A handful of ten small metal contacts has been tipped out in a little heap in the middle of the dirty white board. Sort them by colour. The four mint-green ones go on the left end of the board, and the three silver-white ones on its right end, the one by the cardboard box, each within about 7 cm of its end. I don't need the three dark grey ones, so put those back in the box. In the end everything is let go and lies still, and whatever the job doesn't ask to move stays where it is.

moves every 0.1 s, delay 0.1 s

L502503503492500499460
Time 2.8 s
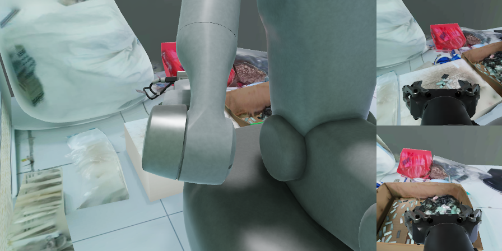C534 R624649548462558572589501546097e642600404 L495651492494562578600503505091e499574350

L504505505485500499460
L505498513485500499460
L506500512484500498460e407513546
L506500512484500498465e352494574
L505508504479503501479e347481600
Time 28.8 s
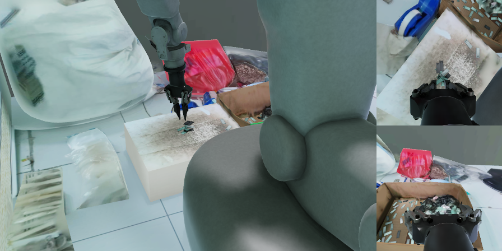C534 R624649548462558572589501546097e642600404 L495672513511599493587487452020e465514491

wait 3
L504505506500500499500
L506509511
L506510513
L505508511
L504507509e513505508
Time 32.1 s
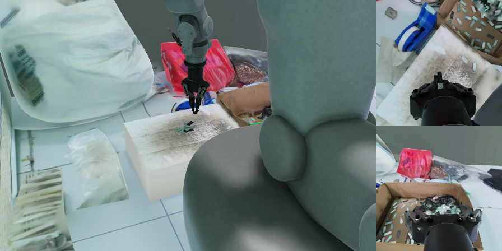C534 R624649548462558572589501546097e642600404 L506670521500600500588500452012e477512498

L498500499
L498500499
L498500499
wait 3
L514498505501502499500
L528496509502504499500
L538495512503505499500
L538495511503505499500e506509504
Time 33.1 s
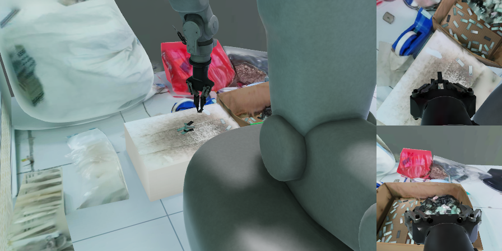C534 R624649548462558572589501546097e642600404 L513669524500600502586501449012e480512499

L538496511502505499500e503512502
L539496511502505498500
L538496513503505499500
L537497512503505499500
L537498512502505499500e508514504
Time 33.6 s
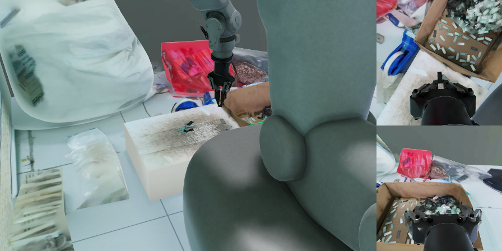C534 R624649548462558572589501546097e642600404 L531667529502600506581502441012e486516501

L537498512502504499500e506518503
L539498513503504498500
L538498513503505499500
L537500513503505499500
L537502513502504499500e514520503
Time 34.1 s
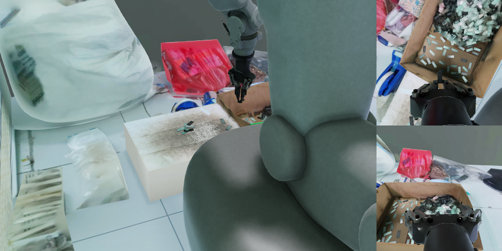C534 R624649548462558572589501546097e642600404 L549667535503599510576504435012e493522503

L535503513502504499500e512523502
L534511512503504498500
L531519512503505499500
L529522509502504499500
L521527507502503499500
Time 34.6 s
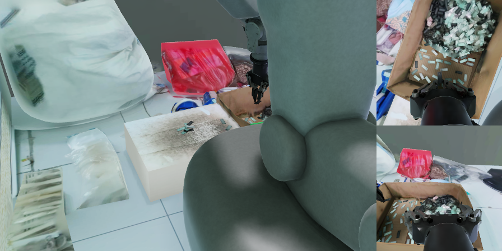C534 R624649548462558572589501546097e642600404 L564673540505599514570507429012e501535503

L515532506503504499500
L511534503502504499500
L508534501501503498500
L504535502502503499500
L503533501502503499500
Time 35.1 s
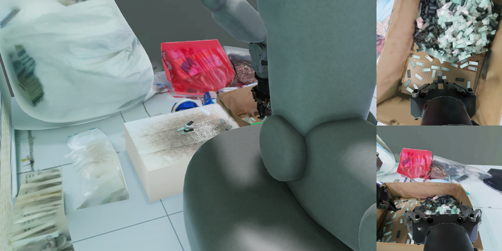C534 R624649548462558572589501546097e642600404 L568692542507598518563510423012e502556498

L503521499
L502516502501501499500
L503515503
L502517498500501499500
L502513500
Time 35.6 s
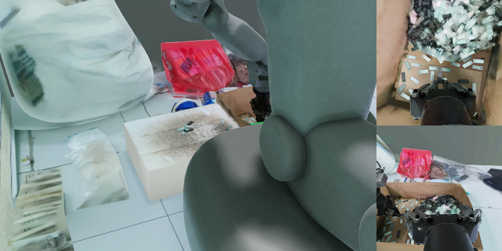C534 R624649548462558572589501546097e642600404 L568701542508598519561510421012e503567493

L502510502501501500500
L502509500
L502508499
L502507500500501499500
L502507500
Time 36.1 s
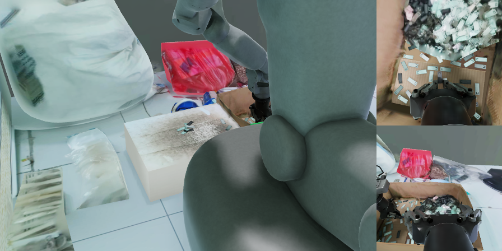C534 R624649548462558572589501546097e642600404 L568705542509598520559511420012e504573489

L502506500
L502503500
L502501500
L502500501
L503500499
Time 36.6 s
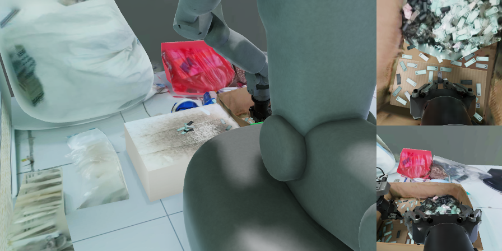C534 R624649548462558572589501546097e642600404 L568707542509598520559511420012e504575487

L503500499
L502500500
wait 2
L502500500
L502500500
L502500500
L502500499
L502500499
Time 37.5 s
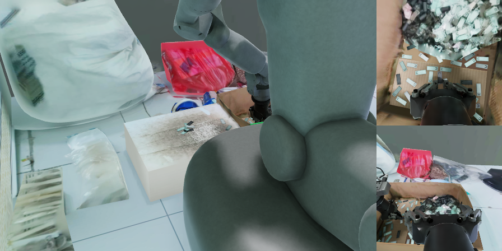C534 R624649548462558572589501546097e642600404 L568707542509598520559511420012e504576487

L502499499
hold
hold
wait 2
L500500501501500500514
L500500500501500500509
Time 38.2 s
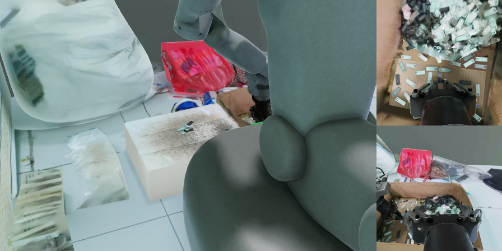C534 R624649548462558572589501546097e642600404 L569707542509597520559511420014e503572489

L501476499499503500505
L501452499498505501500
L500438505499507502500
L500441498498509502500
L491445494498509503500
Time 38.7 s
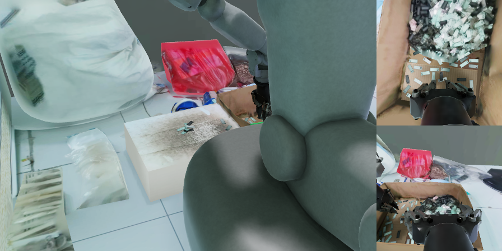C534 R624649548462558572589501546097e642600404 L568685542509598516553509416020e499554498

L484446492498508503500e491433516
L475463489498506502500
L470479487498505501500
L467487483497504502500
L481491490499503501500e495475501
